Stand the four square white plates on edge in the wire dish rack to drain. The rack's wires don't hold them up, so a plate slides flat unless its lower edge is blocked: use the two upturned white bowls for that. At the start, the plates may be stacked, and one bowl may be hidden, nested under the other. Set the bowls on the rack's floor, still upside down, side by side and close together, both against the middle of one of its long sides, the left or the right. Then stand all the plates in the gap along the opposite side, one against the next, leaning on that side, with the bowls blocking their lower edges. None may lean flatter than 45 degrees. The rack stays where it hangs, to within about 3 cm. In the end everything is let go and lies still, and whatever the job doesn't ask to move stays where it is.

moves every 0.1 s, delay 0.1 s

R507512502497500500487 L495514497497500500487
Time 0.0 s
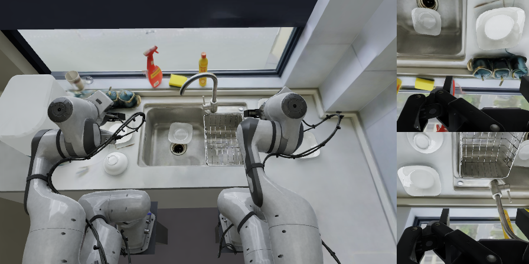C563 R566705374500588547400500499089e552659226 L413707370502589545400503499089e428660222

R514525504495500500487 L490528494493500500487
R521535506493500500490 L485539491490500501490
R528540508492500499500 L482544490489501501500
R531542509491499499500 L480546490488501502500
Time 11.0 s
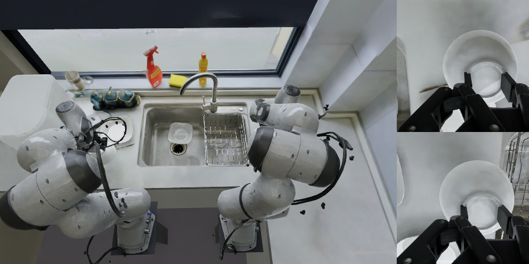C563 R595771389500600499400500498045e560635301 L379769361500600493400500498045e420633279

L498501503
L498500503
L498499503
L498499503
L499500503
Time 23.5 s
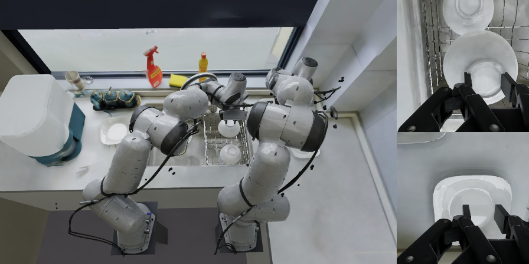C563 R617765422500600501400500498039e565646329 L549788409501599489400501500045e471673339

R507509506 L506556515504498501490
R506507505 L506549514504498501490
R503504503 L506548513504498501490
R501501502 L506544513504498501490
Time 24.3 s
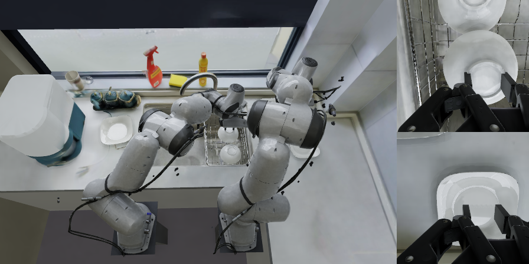C563 R619768424500600500400500498039e566648332 L550807410500599490400500500045e475684343

R499498498 L505527511504498501490
R499498498 L505525511504498501490
R499498498 L505525511504497500490
R499498498 L504525511504497500490
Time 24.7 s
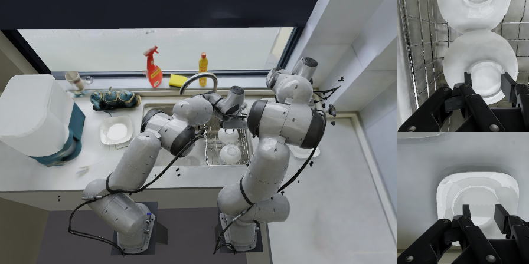C563 R619768424500600500400500498039e566648332 L551811410500599490400500500045e476687343

R498498498 L504525510504497501490
R498498498 L503523510503498501490
R498499498 L504520510503498501490
R499500498 L503517510503498501490
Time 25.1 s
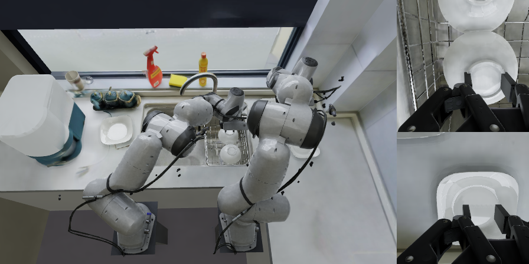C563 R619767424500600500400500498039e566648332 L551813410501599490400501500045e476689344

R499501498 L502516510503498501490
R499501498 L501515509503498501490
R499501498 L501515509503498501490
L501514507503498501490
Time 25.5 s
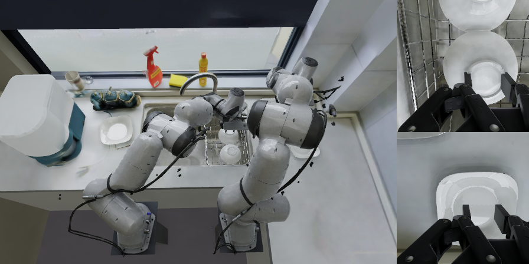C563 R619768424500600500400500498039e566648331 L551814411500600491400500500045e477691344

L502511506
L502506503
L502501502
hold
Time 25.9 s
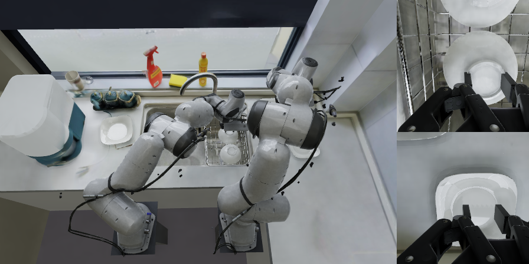C563 R619768424500600500400500498039e566648331 L552817412500600493400500498045e477693344

hold
hold
hold
L499500499500500500532
L499500499500500500532
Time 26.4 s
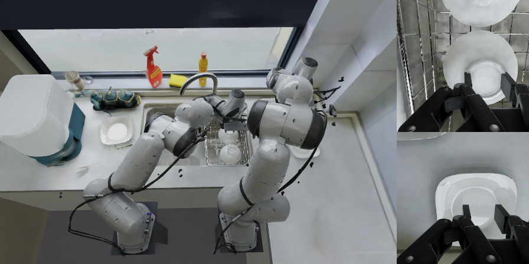C563 R619767424500600500400500498039e566648331 L552817413500600493400500498045e477693344

L499500499500500500532
L499500498500500500522
L498501498500500500512
L498501498
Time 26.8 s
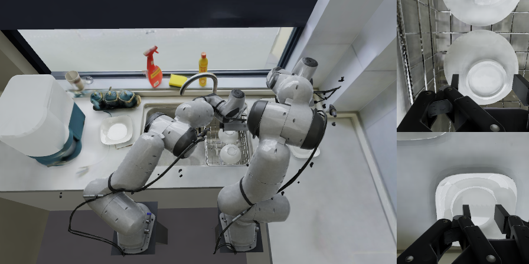C563 R619767424500600500400500498039e566648331 L552817413500600493400500498076e477693344

L498500498
L498500498
L498499498
L499499499
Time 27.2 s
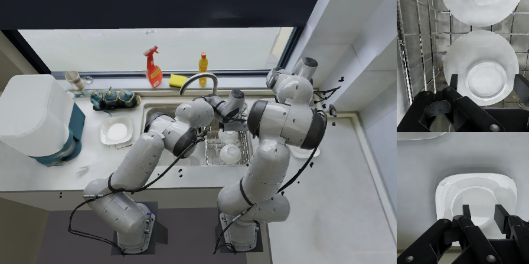C563 R619767424500600500400500498039e566648331 L552817412500600493400500498076e477693344

L499498499
L499498499
L499498500
L499483500
L499468500
L498454499
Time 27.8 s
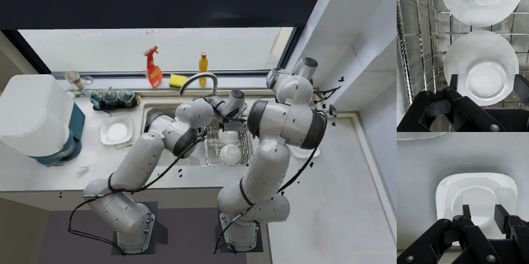C563 R619768424500600500400500498039e566648331 L553816413501600494400501498076e477691344

L496458497
L491456493497500502500
L487456491497500503500
L485453490496500503500
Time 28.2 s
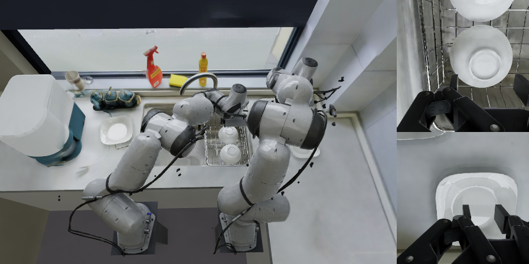C563 R619768424500600500400500498039e566648331 L553803414501600496400501499076e475684342

L486461490496499502500
L476466488496499503464
L466470485496499504464
L458471483496499505468
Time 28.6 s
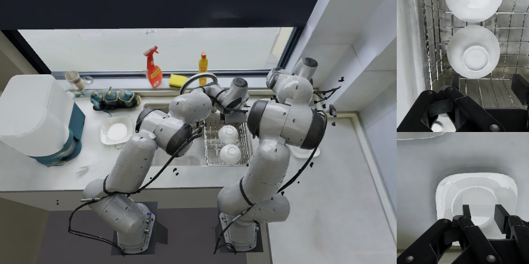C563 R619768424500600500400500498039e566648331 L549793414499600496400499498061e472676339

L463476484497499505479
L459480483497499506489
L455484481497499506500
L449487481497499507500
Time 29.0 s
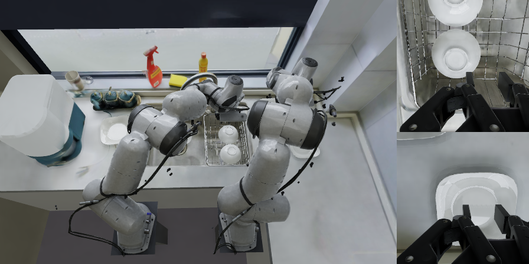C563 R619768424500600500400500498039e566648331 L539787411495600495400495496040e468668336

L456489484498499506500
L456489485498499506500
L455488484499499506500
L451488484499499506500
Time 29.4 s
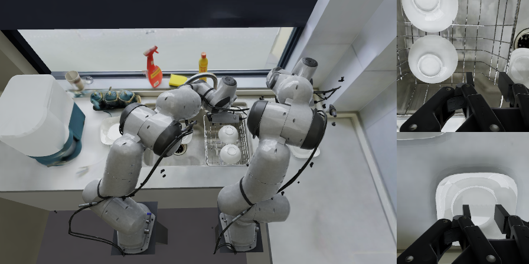C563 R619768424500600500400500498039e566648331 L527786407490599494401489495040e464661333

L460489486499500505500
L459488486500500504500
L458488486500500504500
L454488486500500505500
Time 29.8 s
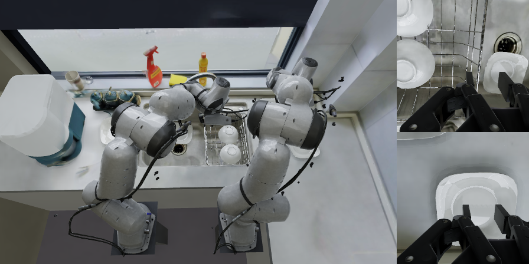C563 R619768424500600500400500498039e566648331 L516784404485599493401484494040e461656330

L463490489500500504500
L463489489501499503500
L461489489501499504500
L457489488501499504500
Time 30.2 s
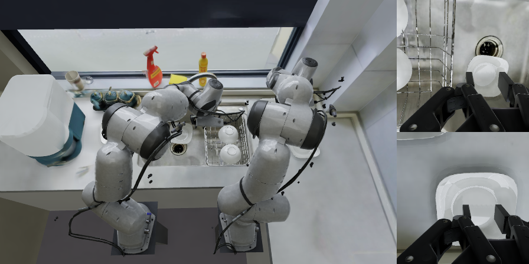C563 R619768424500600500400500498039e566648331 L502782400479597493403478493040e456651326

L465490490501500503500
L464489490501500503500
L462489490501500504500
L457489489501500504500
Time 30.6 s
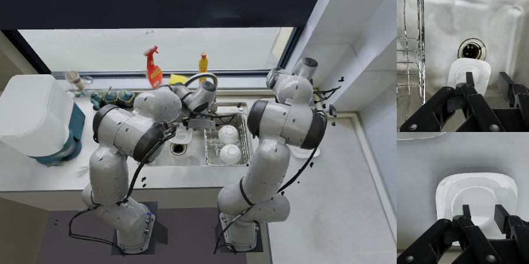C563 R619768424500600500400500498039e566648331 L490780396474596493404473492040e452647322

L465490491501500503500
R494504503500500496500 L464489493501499503500
R487508506500500492500 L462489494501499504500
R480512508499500489500 L457490494501499504500
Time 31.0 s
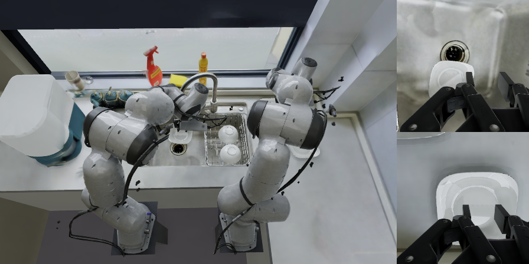C563 R618768425503600501400503498039e564648332 L478779394469595493405469490040e448643318

R481510506499500490500 L465491495501500503500
R482510506499500489500 L464492498501500503500
R485510505500501488500 L462493501501500504500
R485511505500501487500 L457494504501500505500
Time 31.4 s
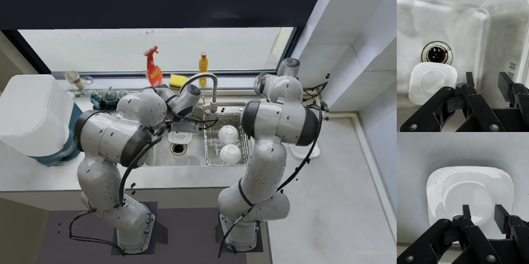C563 R611771427513599500401513496039e561648333 L467778392465594492407465489040e445641315

R488510503500501490500 L465495504500500504500
R488510504500501489500 L465496507500499504500
R489510505500501488500 L464498511500500504500
R487511506500500486500 L459499514500500505500
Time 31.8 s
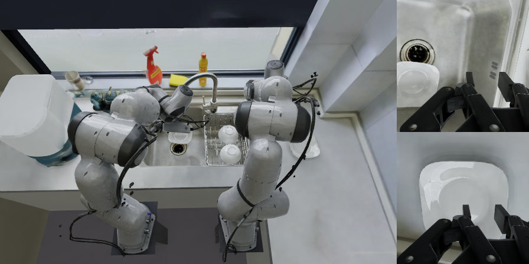C563 R605775429526597501403526496039e555649334 L454778392460591492409459488040e442640315

R489510505500500489500 L467499513500500503500
R488510506500501489500 L467501516500500503500
R489510507500501488500 L466503519500501504500
R488510508500501486500 L461505522500501505500
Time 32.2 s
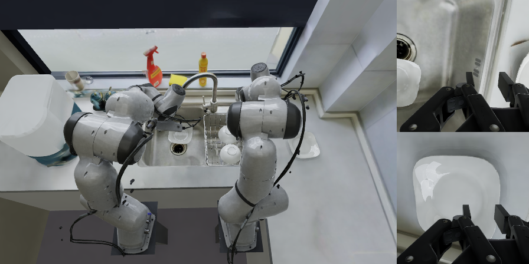C563 R598778431536593502407536495039e549651337 L442778395456589492412455486040e440641316

R491509507500501488500 L469506520499501504500
R490509508500501488500 L468508522499501504500
R491509510501501487500 L466508526499501504500
R491508512501500486500 L463508529499501505500
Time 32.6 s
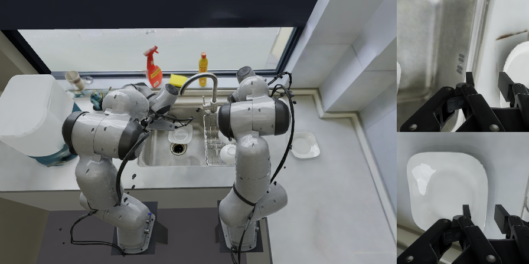C563 R592782432546589502412546495039e543653339 L431780397452587491414451484040e439642319

R494506513501500487500 L468506528499501504500
R500502511500501491500 L472506527498502504500
R507499508500502494500 L476505526498502503500
R512495506500502495500 L479505525499502503500
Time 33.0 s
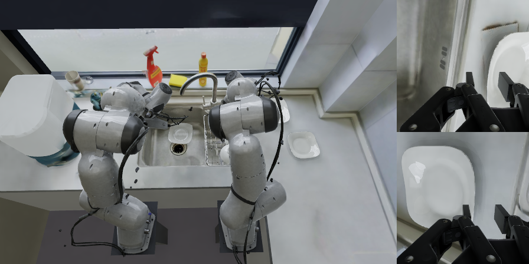C563 R587785434553585504415553494039e537656341 L422781401449586490416448483040e438643322

R513493504499502496500 L481504523499502503500
R511493503499502497500 L484504521499502503500
R509494503499502497500 L487503520499502502500
R507495502499501497500 L489502519499502502500
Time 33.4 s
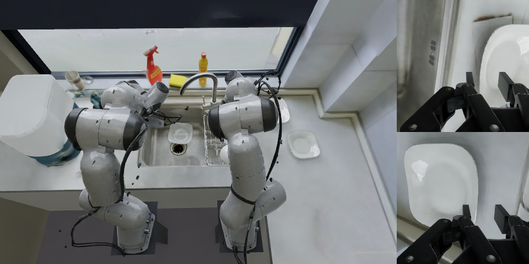C563 R589784435554584504416554495039e537657342 L416782403447584490418446483040e438645324

R505497501 L490502519499502501500
R502499500 L490502518499502501500
L489502518499502501500
L491502517498503501500
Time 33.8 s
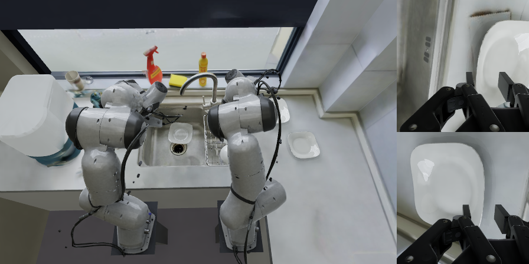C563 R591783436556583503417556496039e537657342 L413783405446583490418445483040e438645326

L494501516498503501500
L496501515498503501500
L497501514
L498500513
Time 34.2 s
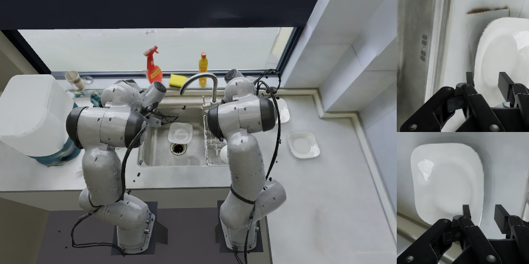C563 R591783436556583503418556496039e536658342 L412783405446583490418445483040e438646327

L498500513
L498500511
L498500507
L499500503
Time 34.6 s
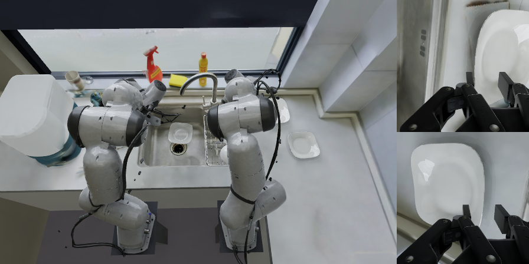C563 R591783436556583503418556496039e536658342 L411783408445583490418444486040e438647328

hold
L500499498
L501498497
L501498497
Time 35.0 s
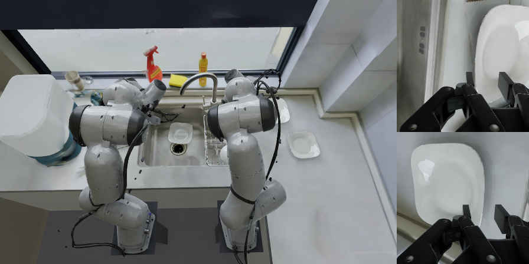C563 R591783436556583503418556496039e536658342 L411784409445583490418444486040e439648329

L501498497
L501498497
L501499498
L501499498
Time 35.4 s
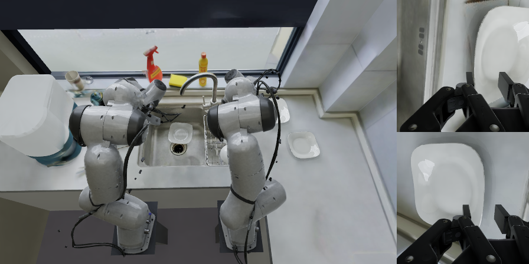C563 R591783436556583503418556496039e536658342 L411784409444583490419443486040e439648329

L501499498
L501499499
R508512499 L501499499
R517524499 L501499499
R520529499 L501499499
R521532502 L501499499
R518530504501500501500
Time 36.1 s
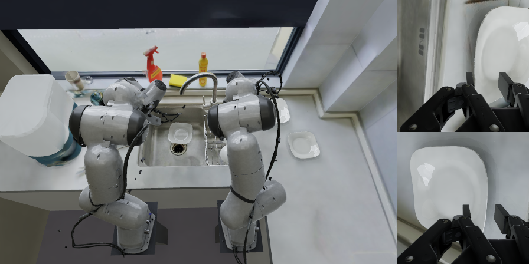C563 R595788434557582501418557496039e537660345 L411783409444583490419444486040e439648329

R514526506
R511522508
R507516510
R503512510
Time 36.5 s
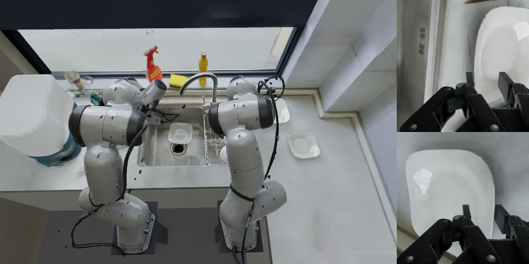C563 R599794433557582501418557495039e537663347 L411783409445583490419444486040e439647329

R501509510
R499507509
R499507508
R500507508
